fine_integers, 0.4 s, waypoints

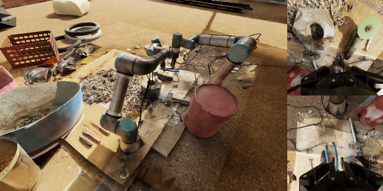R 333 -237 237, -1 0 -100, -54 84 0, 24. L 406 -202 191, -26 -24 -94, 70 -72 0, 29. Camera -548 702 1042, 60 -41 -68, -56 -83 0
33293,-23737,23684,8897,-30066,40,2410,40589,-20157,19120,27481,11169,-5051,2918

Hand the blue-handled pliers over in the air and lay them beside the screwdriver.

33333,-23746,23728,8885,-30086,33,2366,47237,-6628,17540,28100,10185,-4404,0
